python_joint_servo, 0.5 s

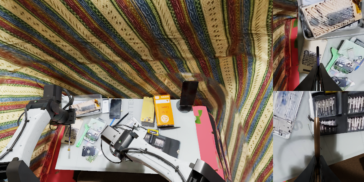R joints 52 98 70 -60 9 80, 211 -24 78, 14 -8 -99, -47 -88 1, 8. L joints 2 101 77 -56 1 3, 362 263 98, 19 -1 -98, -1 -100 1, 5. Camera 64 -49 847, 50 -1 -87, -6 -100 -3
right.servo_j([0.907, 1.718, 1.224, -1.054, 0.161, 1.392])
right.gripper.move(0.008)
left.servo_j([0.043, 1.756, 1.348, -0.975, 0.016, 0.049])
left.gripper.move(0.005)

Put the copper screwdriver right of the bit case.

right.servo_j([0.722, 1.452, 0.980, -1.028, 0.148, 1.047])
right.gripper.move(0.000)
left.gripper.move(0.000)
